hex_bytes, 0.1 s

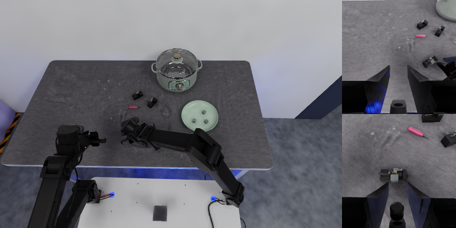R -180 867 421, -32 77 55, 87 1 49, 31. L -342 738 352, 1 64 77, 100 0 -1, 32. Camera 926, 0 86 52, 100 1 0

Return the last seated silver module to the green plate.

7F37D381C7FC7FE807A30800800800800800800A26
